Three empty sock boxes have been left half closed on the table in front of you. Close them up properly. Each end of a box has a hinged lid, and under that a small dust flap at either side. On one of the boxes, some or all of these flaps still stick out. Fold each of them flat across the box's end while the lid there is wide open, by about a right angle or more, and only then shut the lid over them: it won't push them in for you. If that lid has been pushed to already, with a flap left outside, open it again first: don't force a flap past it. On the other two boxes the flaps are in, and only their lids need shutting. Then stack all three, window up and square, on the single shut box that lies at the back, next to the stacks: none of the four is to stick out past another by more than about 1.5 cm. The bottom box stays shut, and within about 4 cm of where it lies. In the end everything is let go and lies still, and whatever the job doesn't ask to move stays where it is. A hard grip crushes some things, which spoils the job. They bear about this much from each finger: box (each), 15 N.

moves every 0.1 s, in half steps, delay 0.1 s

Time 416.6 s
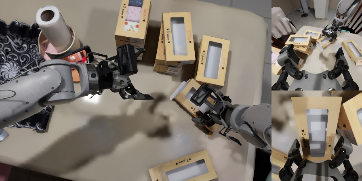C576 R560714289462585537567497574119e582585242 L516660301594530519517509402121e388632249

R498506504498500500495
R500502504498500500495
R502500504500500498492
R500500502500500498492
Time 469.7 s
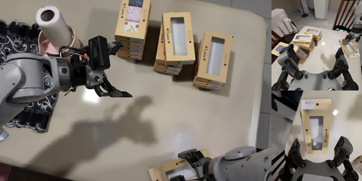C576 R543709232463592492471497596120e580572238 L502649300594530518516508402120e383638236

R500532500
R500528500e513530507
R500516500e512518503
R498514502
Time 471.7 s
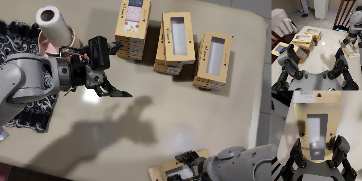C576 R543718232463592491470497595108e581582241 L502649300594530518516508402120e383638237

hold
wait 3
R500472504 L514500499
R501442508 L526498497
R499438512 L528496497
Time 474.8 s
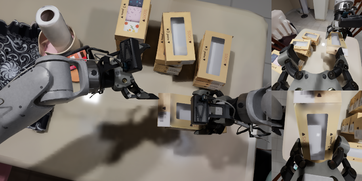C576 R544676276437577505508500600108e592565225 L518649298594530518516508402120e395646242

R497492510498504502500
R497494508
R496496504
R496498502
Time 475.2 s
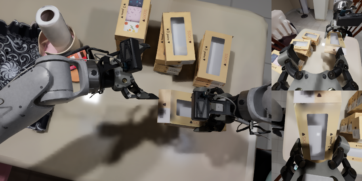C576 R543675277436577505510501600108e592565226 L518649298594530518516508402120e395646242

R498498502
R498498502
R496498502
R496498500
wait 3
L506518499
L512536499496500500500
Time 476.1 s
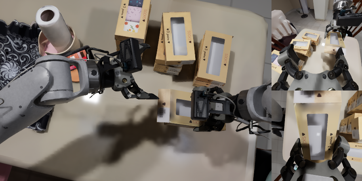C576 R543675277436577505510501600108e592565226 L518650299594530519517509402120e396647242

L516544496494502501500
L516542498494502501500
L510540499
L504536498
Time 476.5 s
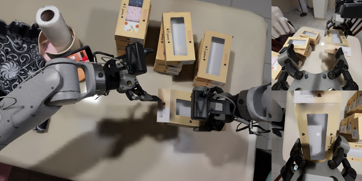C576 R543675277436577505510501600108e592565226 L521659298593531517516506401120e398649241

L506532495
L508528497
L506518497
L508512497e511512493
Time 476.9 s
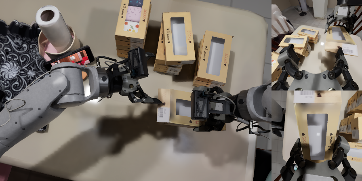C576 R543675277436577505510501600108e592565226 L522664298593532517516505401120e400651240

L514508497e514512495
L514508497
L510508499
L510506499
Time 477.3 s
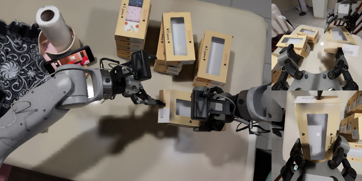C576 R543675277436577505510501600108e592565226 L524666297593532516515505401120e402652240

L512504499
L512502499
L508498501
L504496502
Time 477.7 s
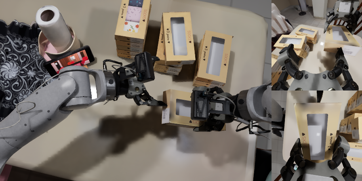C576 R543675277436577505510501600108e592565226 L526667297593532516515505401120e403653240

L502496502
hold
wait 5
L502500500
hold
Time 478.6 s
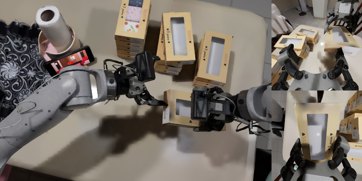C576 R543675277436577505510501600108e592565226 L526667297594531516516505401120e403653240

L504502500
L504502502
L504502500
L500500500
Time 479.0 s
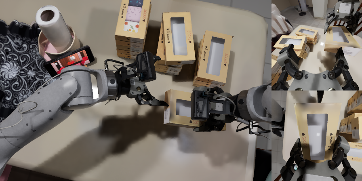C576 R543675277436577505510501600108e592565225 L527667297593531516516505401121e403653240

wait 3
R523504508500508500500 L484494502
R548508515498518498500 L466490503
R553506529495530494500 L456488504
R540498536493536493500 L456490504
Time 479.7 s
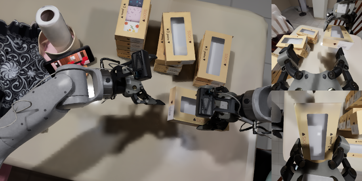C576 R549676280437577511522503598108e592565225 L522665298594531517516505401121e400651240

R532494539493536493500 L458490504
R532494539493536491500e493488495 L456490504
R532496537495536490500e493488495 L456488504
R526492540495536492500 L456488504
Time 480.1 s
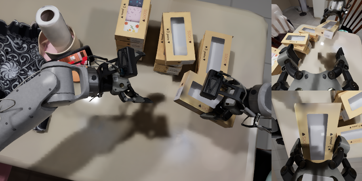C576 R554674290447581525551506586108e590562224 L513662299594531516516505401121e394648238

R528494535493536493500 L474494503
R530494537493534491500 L490502499e497504492
R532496537493536491500 L498502496
R530494539495536490500e492496501
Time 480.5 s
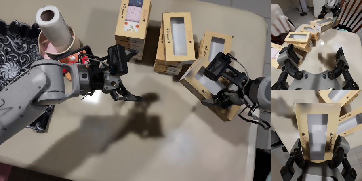C576 R559673298459585534572507569108e587560225 L510661299594531517516505401121e392647237

R530494537493536493500e496498500
R526490540493536495500
R530492539495536492500
R526492540495534492500
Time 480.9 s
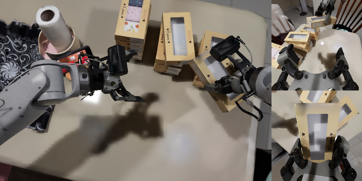C576 R564671305471587539587507549108e584559226 L510661299594531517516505401121e392647237

R526492538493534493500
R526492540493536493500
R526494540493536493500e495512515
R526494538493536493500e497516514
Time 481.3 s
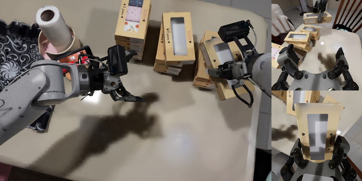C576 R570670313487590540597504524108e581560229 L510661299594531517516505401121e392647237

R520498540493536495500
R520504540493536495500
R510530543496532496500
R502552544498530496500
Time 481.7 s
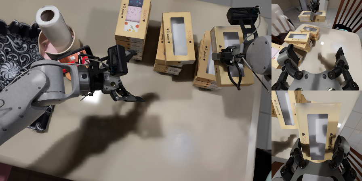C576 R573671322500592539600502497108e578565234 L510661299594531517516505401121e392647237

R498544524498518498500
R494542521498512500500e498544524
R498542524500516500500
R494548519498514500500
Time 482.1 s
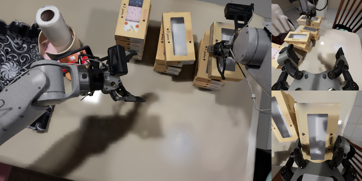C576 R573680327505592538599501484108e576573240 L510661299594531517516505401121e392647236

R495540515498510500500
R495530515500508500500
R499522510500506500500
R500518504
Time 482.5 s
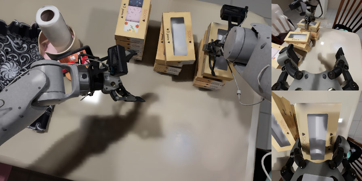C576 R571686330507592538598501478108e574580243 L510661299594531517516505401121e392647236

R502516500
R504516500
R504510500
R504508500
